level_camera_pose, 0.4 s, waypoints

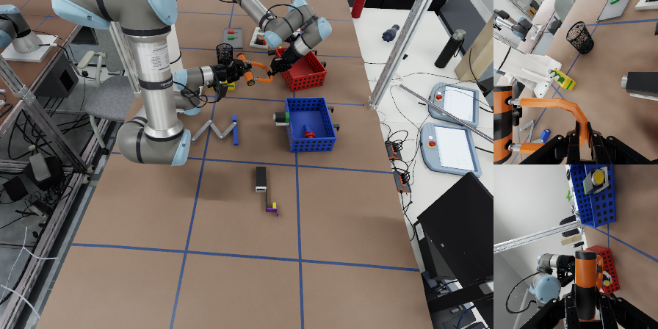R 14 809 1084, 90 13 42, -23 95 22, 35. L 126 889 1159, -65 76 0, 67 57 48, 16. Camera 1014, 1 82 58, 100 -1 0
R503702521590513542477595522035 L531722540435576500567557548016

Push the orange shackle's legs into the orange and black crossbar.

R503702521590513542477595522000 L528720538435576500567557548000
